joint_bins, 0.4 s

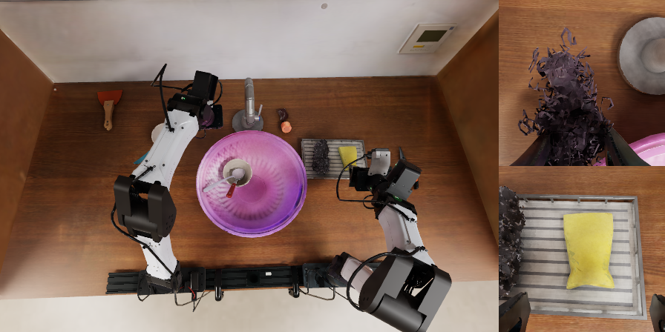R joints -29 75 33 -6 -20 -21, 318 -360 108, 72 -1 -69, -1 -100 0, 73. L joints -17 114 104 -54 -6 -18, 472 129 169, 41 -3 -91, 4 -100 5, 32. Camera 28 25 915, 36 -2 -93, -3 -100 1

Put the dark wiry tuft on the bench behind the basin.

128 128 128 128 128 128 200 139 156 140 139 135 157 81
